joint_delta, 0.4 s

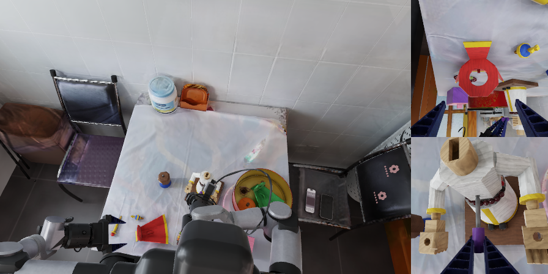R joints -67 -23 75 -118 -19 99 32, 361 33 144, 66 8 -75, -25 -92 -31, 13. L joints 33 98 -22 -100 172 46 53, 170 336 106, 22 -67 -71, 95 31 0, 84. Camera 28 0 1264, 49 3 -87, 11 -99 2

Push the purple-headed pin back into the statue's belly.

R482488504512482480506487 L500500500500500500500501
